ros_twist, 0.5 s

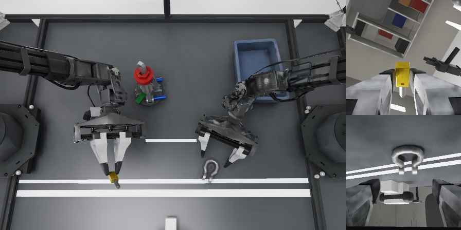R -53 -120 46, -66 27 -70, -40 -92 2, 57. L -91 125 163, -99 -9 -15, 14 -89 -43, 15. Camera -130 -14 704, 29 1 -96, 0 -100 -1

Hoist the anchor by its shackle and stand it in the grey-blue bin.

right_twist: {linear: {x: 0.000, y: 0.001, z: 0.000}, angular: {x: 0.00, y: 0.00, z: 0.00}}
right_gripper: {position: 0.057}
left_twist: {linear: {x: 0.040, y: -0.019, z: 0.033}, angular: {x: 0.34, y: 0.38, z: 0.44}}
left_gripper: {position: 0.000}
